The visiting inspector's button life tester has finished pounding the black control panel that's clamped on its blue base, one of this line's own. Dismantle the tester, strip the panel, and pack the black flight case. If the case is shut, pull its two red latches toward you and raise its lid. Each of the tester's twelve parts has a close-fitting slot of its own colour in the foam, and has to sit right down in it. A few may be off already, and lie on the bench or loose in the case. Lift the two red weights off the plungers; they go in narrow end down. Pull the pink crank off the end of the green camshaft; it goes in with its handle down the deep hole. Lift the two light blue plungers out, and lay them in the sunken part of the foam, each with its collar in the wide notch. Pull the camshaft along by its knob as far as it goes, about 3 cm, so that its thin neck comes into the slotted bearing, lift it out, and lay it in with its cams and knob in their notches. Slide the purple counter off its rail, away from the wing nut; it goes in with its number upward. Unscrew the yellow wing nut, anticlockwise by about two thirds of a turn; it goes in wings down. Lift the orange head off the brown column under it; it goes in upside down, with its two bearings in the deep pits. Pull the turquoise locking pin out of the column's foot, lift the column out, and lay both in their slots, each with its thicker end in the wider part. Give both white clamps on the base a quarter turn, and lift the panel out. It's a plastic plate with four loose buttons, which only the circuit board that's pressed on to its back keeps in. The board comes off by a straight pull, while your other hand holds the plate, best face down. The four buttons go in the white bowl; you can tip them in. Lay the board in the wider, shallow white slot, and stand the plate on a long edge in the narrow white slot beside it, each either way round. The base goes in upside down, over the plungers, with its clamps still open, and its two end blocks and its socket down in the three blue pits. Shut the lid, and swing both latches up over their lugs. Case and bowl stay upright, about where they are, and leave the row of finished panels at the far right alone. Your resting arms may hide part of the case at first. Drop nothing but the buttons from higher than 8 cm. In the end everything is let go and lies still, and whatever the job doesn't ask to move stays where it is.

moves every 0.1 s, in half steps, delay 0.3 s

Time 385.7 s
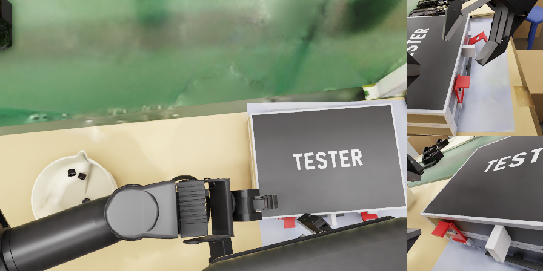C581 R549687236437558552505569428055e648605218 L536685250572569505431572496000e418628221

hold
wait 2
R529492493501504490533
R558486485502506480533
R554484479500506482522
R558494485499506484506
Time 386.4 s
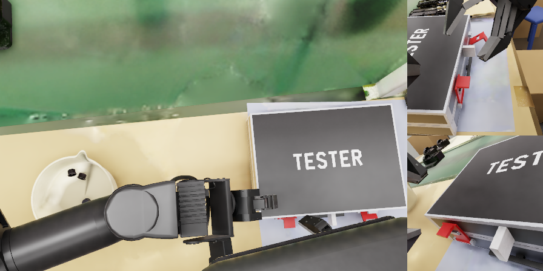C581 R551687237440560553506569428065e649603218 L536685250572569505431572496000e418628221

R567500494501506486500
R567502496501504486500
R566508502501504484500
R568512504501504484500
R564512508503504486500
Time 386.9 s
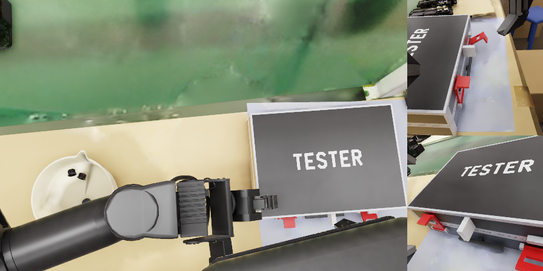C581 R568685234452567556512569428087e652596221 L536685250572569505431572496000e418628221

R563518510503504486500
R561524511501504484500
R555522511503504484500
R535512509503502490500
R524516506501502492500
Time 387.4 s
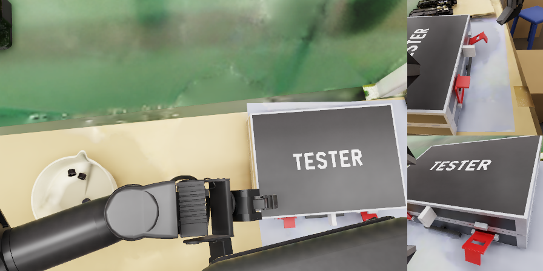C581 R584690235464573559518567428087e653592225 L536685250572569505431572496000e418628221

R519520510503504490500
R517522510503504490500
R511518509501502494500
R509514509501502494500
R509512509503502494500
